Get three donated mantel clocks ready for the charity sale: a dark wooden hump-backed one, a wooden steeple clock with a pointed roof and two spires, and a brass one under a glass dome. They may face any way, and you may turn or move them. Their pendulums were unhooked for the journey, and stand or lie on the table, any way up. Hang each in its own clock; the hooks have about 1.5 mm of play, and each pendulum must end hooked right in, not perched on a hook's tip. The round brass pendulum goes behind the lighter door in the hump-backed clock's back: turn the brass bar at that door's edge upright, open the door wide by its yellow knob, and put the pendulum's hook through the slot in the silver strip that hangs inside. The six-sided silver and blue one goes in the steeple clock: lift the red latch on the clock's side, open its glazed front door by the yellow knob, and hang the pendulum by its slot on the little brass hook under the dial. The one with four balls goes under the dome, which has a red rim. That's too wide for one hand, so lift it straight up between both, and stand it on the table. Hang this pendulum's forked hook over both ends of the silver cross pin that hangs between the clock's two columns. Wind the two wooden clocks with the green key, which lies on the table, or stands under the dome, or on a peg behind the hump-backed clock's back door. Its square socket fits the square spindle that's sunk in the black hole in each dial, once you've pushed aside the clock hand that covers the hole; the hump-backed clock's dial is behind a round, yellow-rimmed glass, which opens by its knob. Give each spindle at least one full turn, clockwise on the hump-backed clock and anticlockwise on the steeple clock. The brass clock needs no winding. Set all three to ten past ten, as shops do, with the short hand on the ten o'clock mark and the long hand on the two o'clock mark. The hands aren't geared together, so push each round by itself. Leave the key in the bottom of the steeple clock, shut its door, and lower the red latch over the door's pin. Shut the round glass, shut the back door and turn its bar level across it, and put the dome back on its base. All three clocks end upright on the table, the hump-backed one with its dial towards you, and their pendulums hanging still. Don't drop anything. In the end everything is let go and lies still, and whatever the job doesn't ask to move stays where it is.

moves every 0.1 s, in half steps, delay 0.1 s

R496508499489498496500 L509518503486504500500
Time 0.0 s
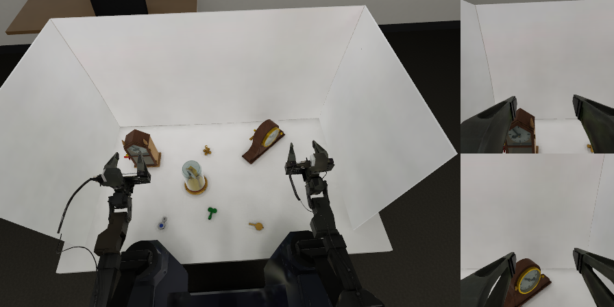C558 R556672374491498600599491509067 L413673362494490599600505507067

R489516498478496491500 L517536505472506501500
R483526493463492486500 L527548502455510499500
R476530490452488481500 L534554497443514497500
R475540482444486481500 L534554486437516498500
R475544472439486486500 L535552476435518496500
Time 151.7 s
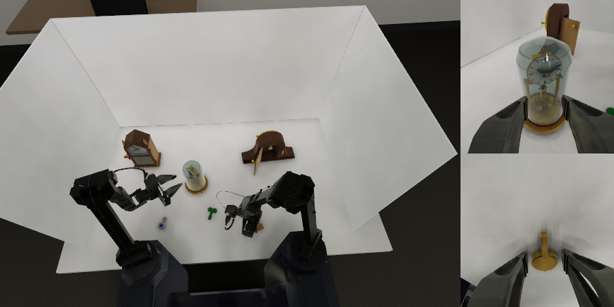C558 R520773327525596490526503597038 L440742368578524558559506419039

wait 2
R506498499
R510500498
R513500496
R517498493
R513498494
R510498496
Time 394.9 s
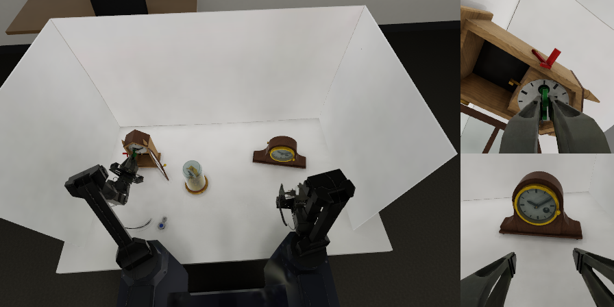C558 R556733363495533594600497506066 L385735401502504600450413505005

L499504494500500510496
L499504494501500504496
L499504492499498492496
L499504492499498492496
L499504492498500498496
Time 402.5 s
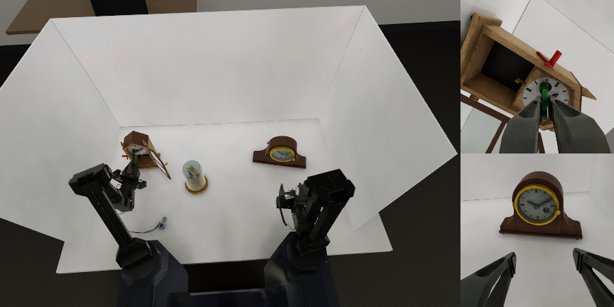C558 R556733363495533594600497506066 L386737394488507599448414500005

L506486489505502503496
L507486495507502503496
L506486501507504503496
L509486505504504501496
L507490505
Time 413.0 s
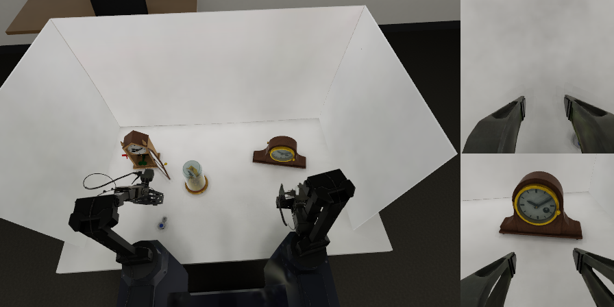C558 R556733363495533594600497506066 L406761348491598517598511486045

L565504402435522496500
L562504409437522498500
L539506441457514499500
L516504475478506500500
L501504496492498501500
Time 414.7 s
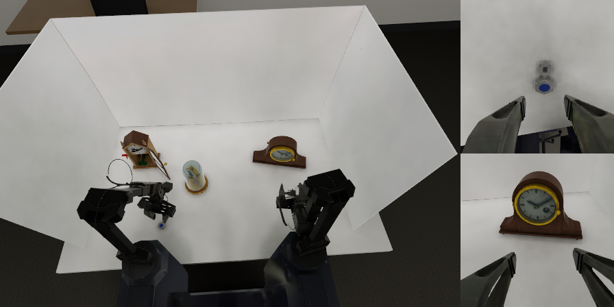C558 R556733363495533594600497506066 L418761329493597476595499468045

L498518490
L498520486
L499522484
L500514486
L500512486
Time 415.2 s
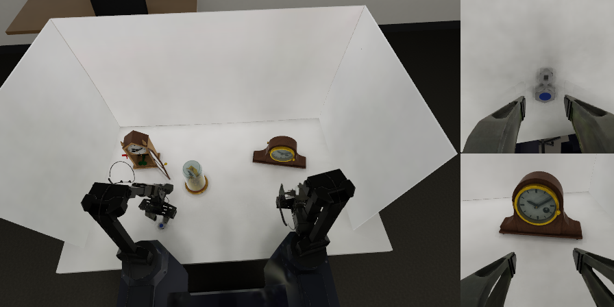C558 R556733363495533594600497506066 L418765329493597476595499469045

L498514486
L497516484498498500500
L498516486
L498512486
L498506488
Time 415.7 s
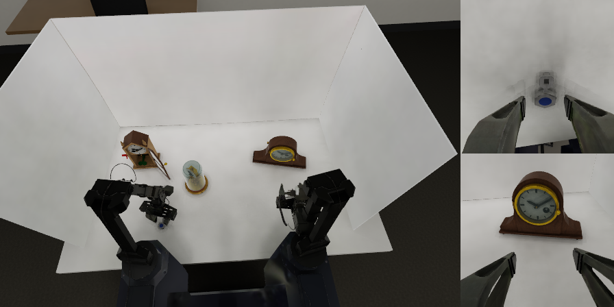C558 R556733363495533594600497506066 L418768328493597476595499469045

L498502488
L498502488
L498500490
L498500490
L499500492
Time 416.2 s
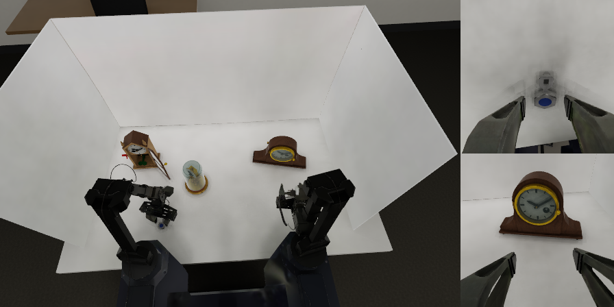C558 R556733363495533594600497506066 L418768327493597476595499469045

L499500496
hold
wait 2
L499504496
L499506494
L499510496
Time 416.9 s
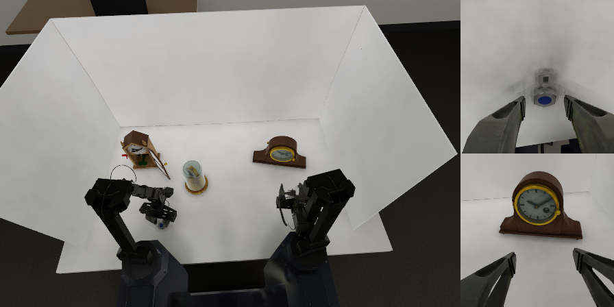C558 R556733363495533594600497506066 L418769326493597475595499469045

L499514496
L500516498
L500518498
L500512498498500500472
L500500500500500500472
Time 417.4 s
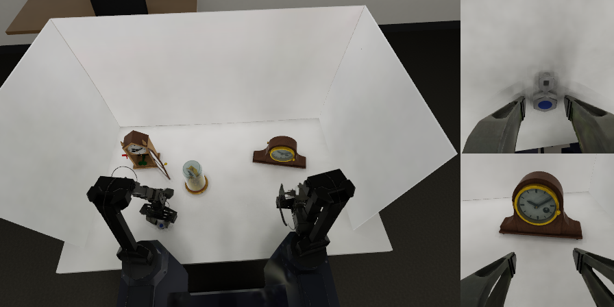C558 R556733363495533594600497506066 L418770326493597476595499469040

L500500500500500500482
L502498500500500500490
L502498500500500500490
L501478508502500500490
L501456516
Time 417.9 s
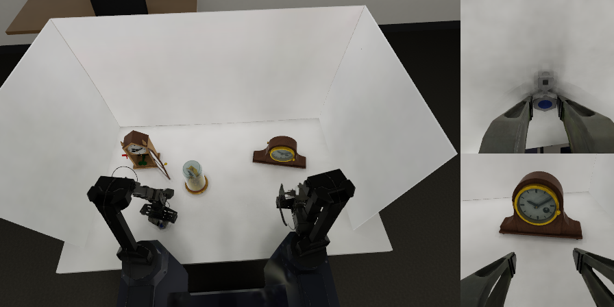C558 R556733363495533594600497506066 L418770326493597475595499470027

L490448540521508503490
L480450562537514504490
L468450578554518505490
L460448579562518506490
L458444580568518505490
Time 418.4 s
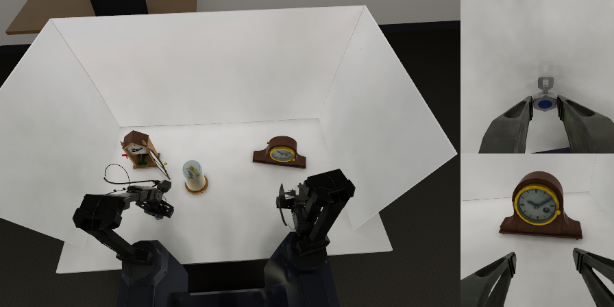C558 R556733363495533594600497506066 L414761335489599498592509462027

L460440575570518505490
L460448567569512501490
L463460557568504495490
L463482559560490484490
L464500563553482477490
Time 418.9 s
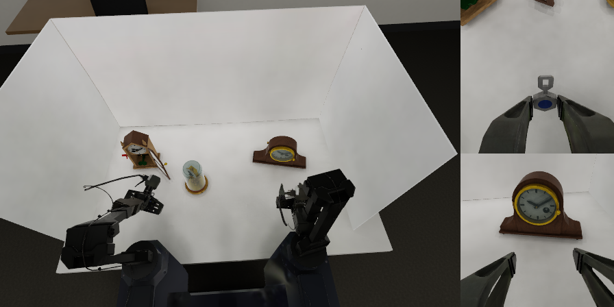C558 R556733363495533594600497506066 L406753350490588547589529465027

L461514581546476472490
L457516596546474472490
L452514617550474474490
L446512630555476477490
L445508637559480478490
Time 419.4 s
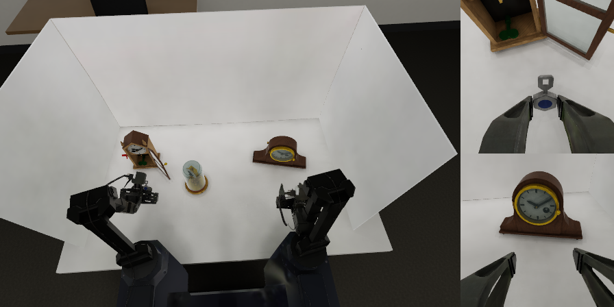C558 R556733363495533594600497506066 L399758369496567574598518490027

L447504636562484480490
L459500622562490482490
L469496610563496486490
L481492570541498491490
L485490535522498496490
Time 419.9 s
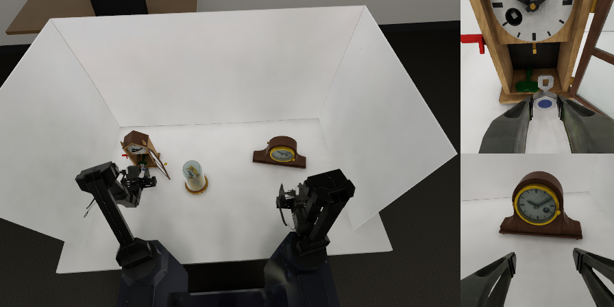C558 R556733363495533594600497506066 L392761395496532595600504503027

L490490514508498501490
L491490508506498501490
L491490508
L491492508
L493494505
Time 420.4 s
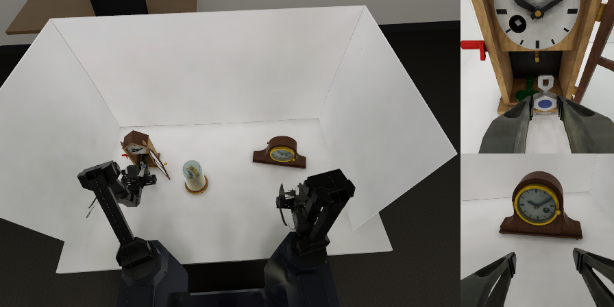C558 R556733363495533594600497506066 L391760398496527596600503503027

L494498503
hold
hold
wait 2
L496500513500500502490
L494498525503498504490
